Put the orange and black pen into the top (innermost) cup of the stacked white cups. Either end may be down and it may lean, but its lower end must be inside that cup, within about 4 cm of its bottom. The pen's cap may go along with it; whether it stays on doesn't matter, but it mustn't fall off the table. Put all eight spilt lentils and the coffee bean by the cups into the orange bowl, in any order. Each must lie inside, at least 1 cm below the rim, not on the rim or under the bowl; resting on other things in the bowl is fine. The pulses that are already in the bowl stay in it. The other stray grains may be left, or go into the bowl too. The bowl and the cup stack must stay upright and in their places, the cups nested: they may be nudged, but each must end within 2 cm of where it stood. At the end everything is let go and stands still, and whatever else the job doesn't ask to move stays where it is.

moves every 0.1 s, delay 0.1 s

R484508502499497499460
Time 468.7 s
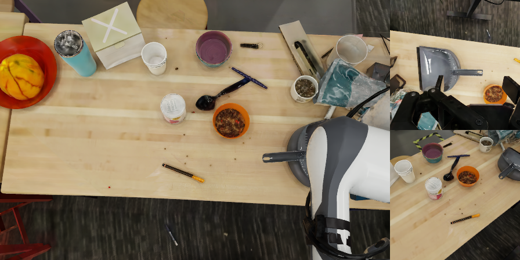C577 R580692273500599485400499493088e543625170

R468516504498494499460
R446527506496489497460
R431536508495486496460
R424541509494482494469
R423543509494480494479
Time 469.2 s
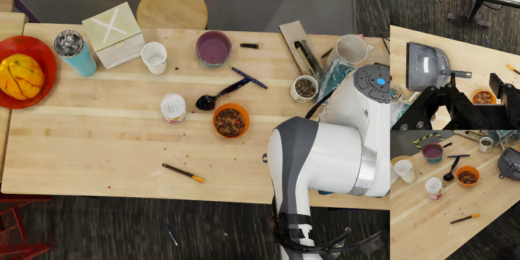C577 R564699275505598481402501481050e542624171

R426544508493477493488
R430544508493475492500
R432544509492474491500
R432544510492473491500
R432545512491472491500
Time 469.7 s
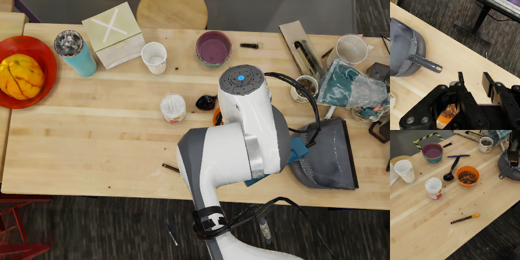C577 R533715278520595474413505451034e538625180

R432544514491472492500
R431543517491472492500
R430543519491472493500
R430544521491473493500
R430545521491475493500
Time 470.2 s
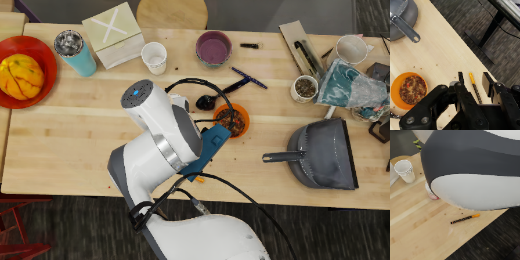C577 R505732279539589475437506423034e529628197

R433544521492478494500
R436542519492481494500
R444536517493485495500
R450531516494488495500
R460524515496492497500
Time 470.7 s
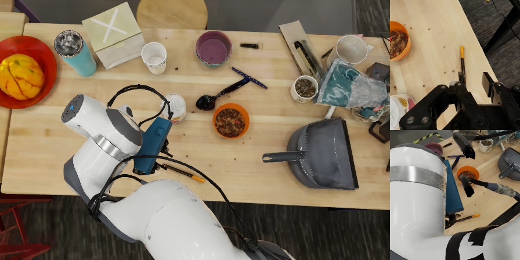C577 R480749283550584479459502409034e517639216

R466519513497495497500
R476512511498498498500
R482507509
R490502507
R495499505
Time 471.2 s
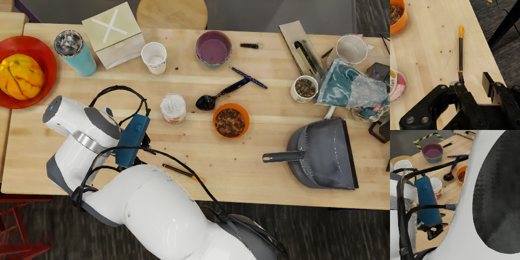C577 R469757286552583479465499406034e509648224

R498497504
R500496503
R500496502
R500497501
hold
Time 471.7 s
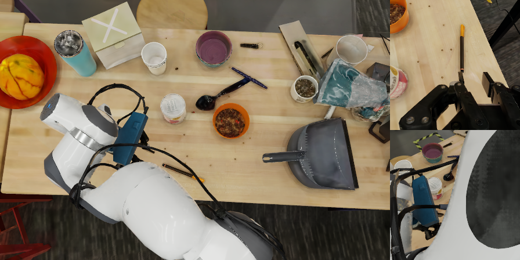C577 R468757287553582479465499406034e508649225

hold
hold
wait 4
R508514498
R516528496
R525543494
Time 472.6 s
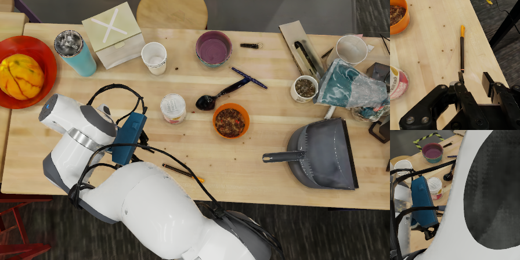C577 R468757287554582479464500407034e508650225

R532554494
R532553493
R530549492
R523540492
R519533493
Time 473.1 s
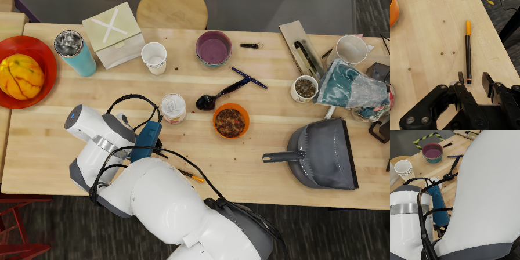C577 R478775285555581478464499407034e509653229

R514524495
R511518496
R508511497
R506506498
R505503499
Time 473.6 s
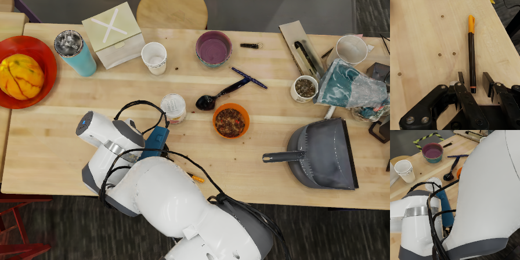C577 R481783284555581478464499407034e509654230

R504503499
R504503499
R505502499
R505502498
R504502498
R503502498
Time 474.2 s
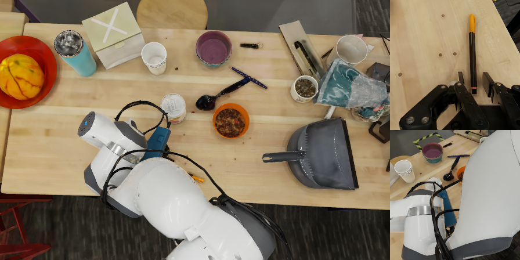C577 R482783284554582479464500407034e510653230

R502502498
R501502498
R501502498
R501502498
R500502498
R500502498
R500502499
R500502499
R500502499
R500502499
R500502499
R500502499500500500467
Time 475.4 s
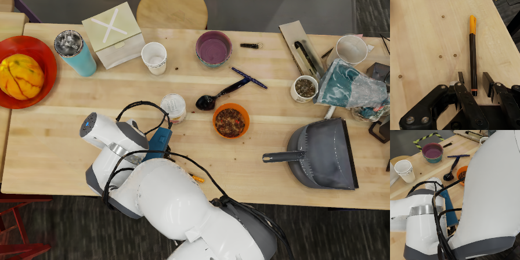C577 R482783284553582480464500407034e510653229

R500502499500500500467
R500501499500500500471
R499501499500500500481
R498488500500500500491
R498476500500500500492
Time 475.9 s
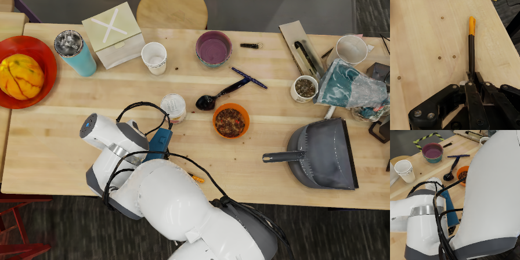C577 R483783283553582480465500406009e511652229

R498449501502502502492
R498424500504503504492
R498403498506505509492
R498393494508506513492
R499391491511507516492
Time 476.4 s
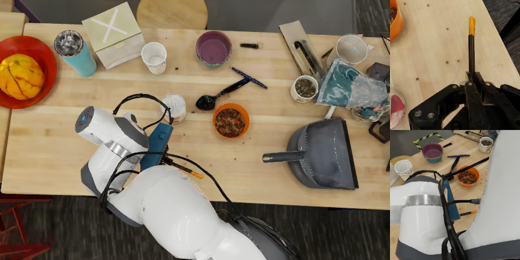C577 R482770286550585483462504408009e514646223

R500393490513508518492
R498398495515509521492
R497403502516509523492
R494410518517509524492
R492417531518509525492
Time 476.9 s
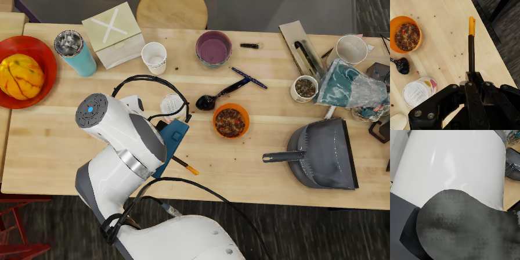C577 R481730289525597497447511416009e527628197

R489433550519510526492
R485446563519510526492
R483465574518510525492
R480478582518509525492
R477487587517509524492
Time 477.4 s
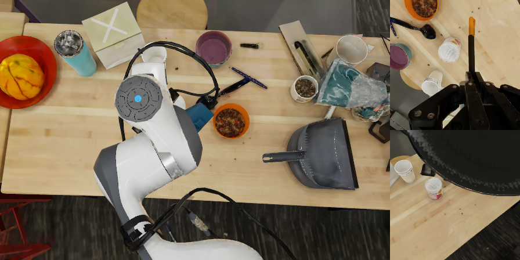C577 R479708310495597523430513430009e532626189

R475493592516508523492
R474500594515507521492
R473505596514507520492
R473513593512505518492
R474518589511504516492
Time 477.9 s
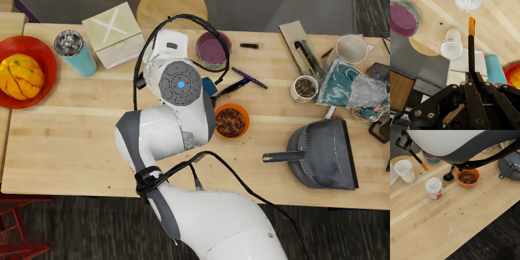C577 R475709341474584547418506444009e530630204

R475521579508502512492
R476521571506500509492
R476517559503498506492
R477513550502497504492
R479507540501496503492
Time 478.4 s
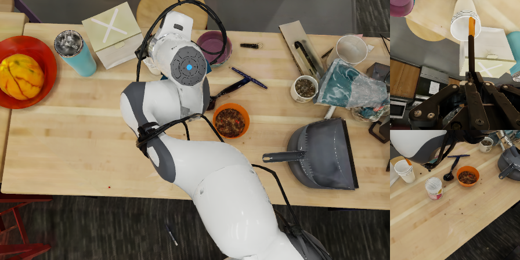C577 R472720364469577556414502449009e527641223

R481502532501496503492
R483498522501496502492
R484495515500496502492
R485493510500496502492
R486492508500496501492
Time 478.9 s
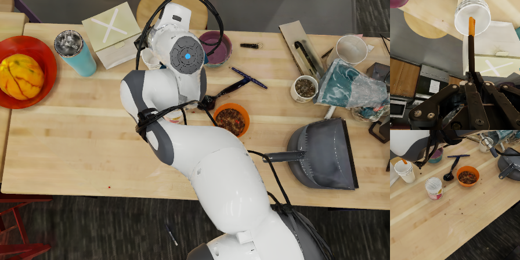C577 R470724372468576557414501450009e525647230

R486492507500496501492
R487493506499496501492
R488495505499497501492
R492495504
R496497503
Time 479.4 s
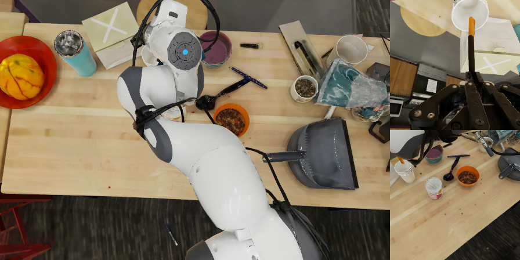C577 R467723373466575556415501447009e525648231

R499498501
hold
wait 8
R500511501
R499523503
R498536503
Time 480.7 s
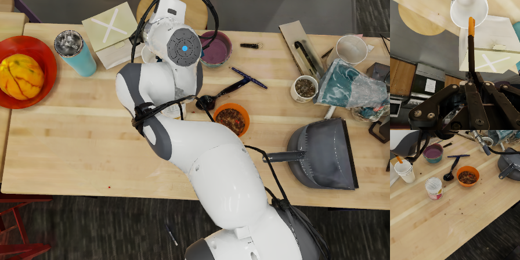C577 R467723374465576555415500447009e525650233

R498545504
R498546504
R499544503
R500536502
R500529501
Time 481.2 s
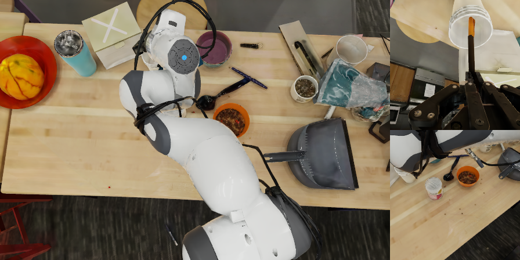C577 R466737374466577554415500447009e524655237

R500520501
R500514501
R500507501
R500503501
hold
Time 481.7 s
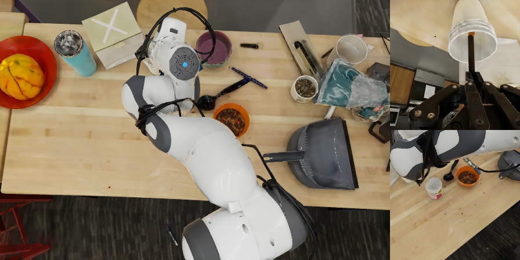C577 R466746375466577554415500447009e523659240

hold
hold
hold
hold
hold
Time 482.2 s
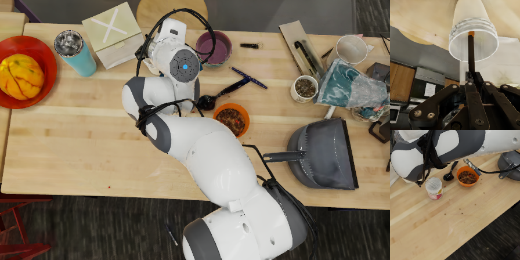C577 R466746375465575556415500447009e524659240

hold
hold
hold
R500499499500500500529
R500499499500500500529
R505491493500500500527
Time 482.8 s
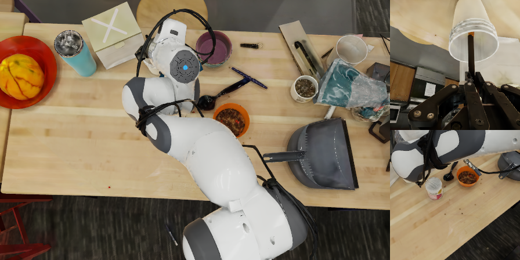C577 R466746375465575556415500447015e524658240

R511484488500500500518
R526480482495490494508
R540477478491481488500
R548484480486473483500
R550491485485469480500
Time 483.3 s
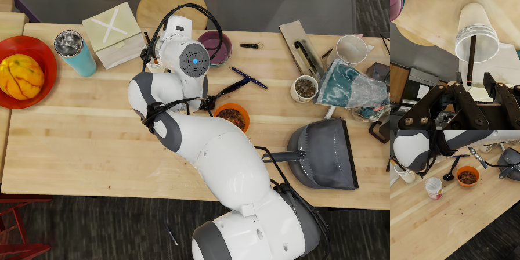C577 R473743372464579549422502438038e528656239

R540505491484466478500
R530519498485466478500
R518535504485466479500
R512548510486466479500
R505566515489475483500
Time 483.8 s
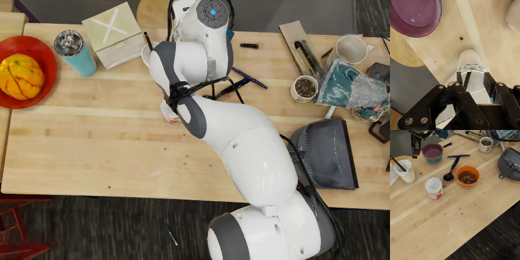C577 R486745365472595516457503410038e534658241

R500579518493483487500
R498581518497492491500
R498576516499496493500
R500557515501499495500
R502541516502500495500
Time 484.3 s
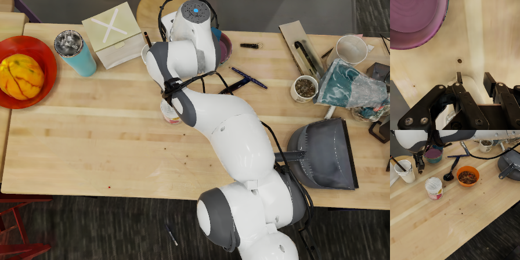C577 R484773365479598502476497403038e530679252

R505525515503501495500
R506514513503501495500
R507508511503501495500
R507506510502501494500
R507505509502501494500
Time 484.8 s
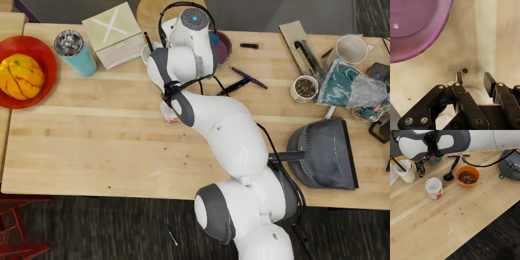C577 R483782367479598502476497403038e528687254

R507506508502500494500
R508506507502501494500
R508506507502501494500
R508506508502501495500
R508506508502501495500
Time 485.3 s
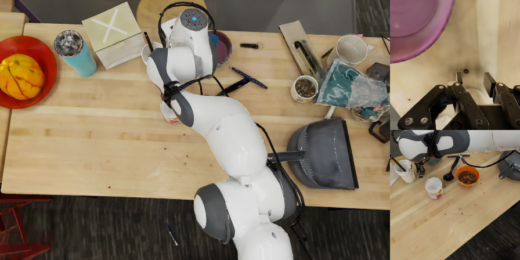C577 R483782367479598502476497403038e528688254

R508506508502501495500
R508506508502501495500
R508505508502501495500
R506505507502501495500
R504503506501501496500
